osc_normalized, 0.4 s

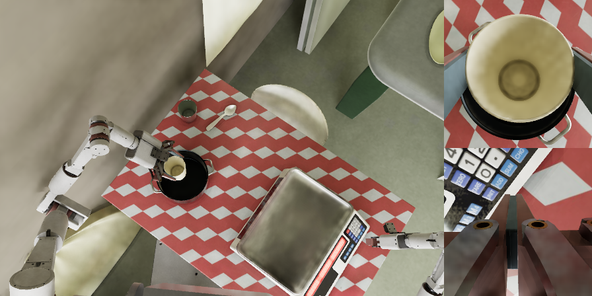R 258 -480 72, 3 24 -97, 16 -96 -23, 0. L 413 158 196, -10 -54 -83, -98 19 -1, 65. Camera 130 -9 1406, 29 3 -96, 10 -100 0

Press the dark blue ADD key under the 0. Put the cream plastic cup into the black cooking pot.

[0.000, 0.000, 0.000, 0.000, 0.000, 0.000, 1.00, 0.029, 0.118, -0.108, 0.003, 0.003, 0.005, 0.37]
